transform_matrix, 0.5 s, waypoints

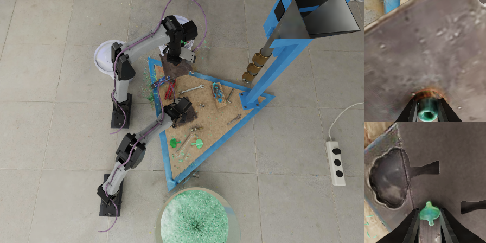R 315 205 22, 3 32 -95, 99 -15 -2, 17. L 304 424 219, 1 1 -100, -18 -98 -1, 16. Camera 353 -134 1111, -1 27 -96, 100 3 0
right matrix: 0.152 0.988 0.029 0.315 0.935 -0.153 0.320 0.205 0.320 -0.022 -0.947 0.022; gripper: 0.017
left matrix: 0.984 -0.176 0.008 0.304 -0.176 -0.984 0.013 0.424 0.005 -0.014 -1.000 0.219; gripper: 0.016

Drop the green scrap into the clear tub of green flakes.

right matrix: 0.179 0.968 0.179 0.342 0.863 -0.241 0.444 0.187 0.473 0.075 -0.878 0.139; gripper: 0.000
left matrix: 0.984 -0.178 -0.009 0.300 -0.178 -0.984 0.002 0.421 -0.009 0.000 -1.000 0.219; gripper: 0.000
